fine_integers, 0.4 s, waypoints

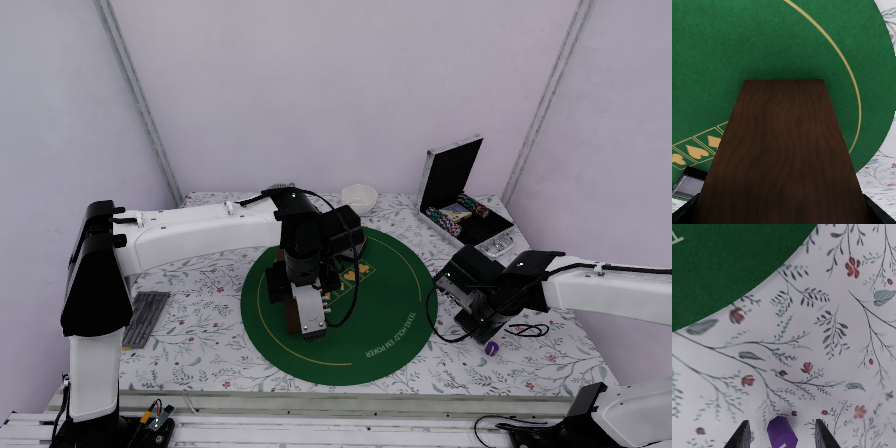R 211 -281 68, 36 -13 -92, 58 -75 33, 38. L 231 76 135, 25 8 -96, -27 96 1, 86. Camera -167 -1 655, 76 2 -65, 2 -100 0
21053,-28139,6787,26924,9720,4412,3791,23051,7596,13495,-3953,28498,643,8584

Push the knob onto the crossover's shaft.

19033,-30864,6032,26928,14186,1152,3800,23044,7397,13098,-4072,28567,639,7222
